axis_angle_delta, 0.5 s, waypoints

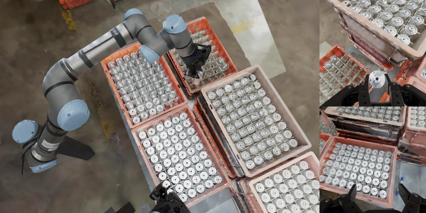R 375 -362 420, 52 2 -85, 0 -100 -2, 88. L 802 -27 318, 20 -42 -88, -90 -43 0, 35. Camera 370 -273 1265, 19 24 -95, 78 -63 0

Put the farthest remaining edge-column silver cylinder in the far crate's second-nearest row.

left position: 7.8 0.6 -11.8; rotation: 0.00 0.01 -1.00 4.8; gripper: 0.1
